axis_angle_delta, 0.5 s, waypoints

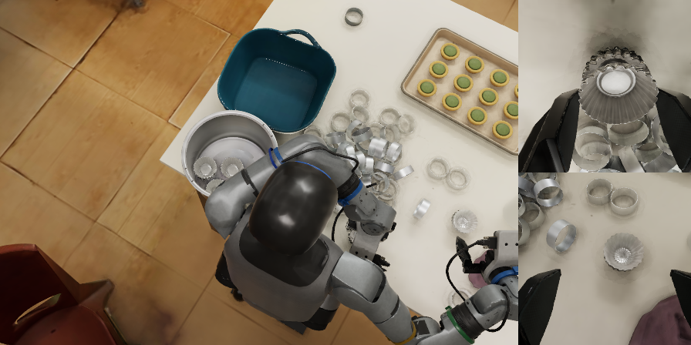R 220 -343 119, 67 41 -62, 47 -88 -7, 82. L 140 -127 52, 2 2 -100, -8 100 1, 53. Camera -187 -41 1183, 29 15 -94, 47 -88 0

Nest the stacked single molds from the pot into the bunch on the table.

right position: 0.0 0.0 0.0
left position: 0.0 -0.1 0.0; rotation: -0.09 0.99 -0.05 0.3; gripper: 6.4
